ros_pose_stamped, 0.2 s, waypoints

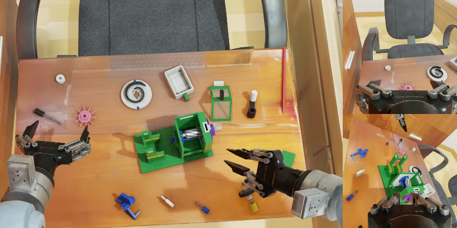R 316 -132 139, 49 64 -59, 85 -19 50, 23. L 408 210 131, 79 -13 -60, -15 -99 2, 104. Camera 102 -2 1099, 31 -2 -95, -5 -100 0
right_pose: {position: {x: 0.3158, y: -0.1320, z: 0.1386}, orientation: {x: -0.627, y: -0.635, z: -0.448, w: 0.057}}
right_gripper: {position: 0.0233}
left_pose: {position: {x: 0.4083, y: 0.2095, z: 0.1307}, orientation: {x: 0.892, y: -0.063, z: 0.445, w: 0.043}}
left_gripper: {position: 0.1036}

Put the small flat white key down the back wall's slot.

right_pose: {position: {x: 0.2825, y: -0.1300, z: 0.1307}, orientation: {x: -0.679, y: -0.579, z: -0.441, w: 0.092}}
right_gripper: {position: 0.0227}
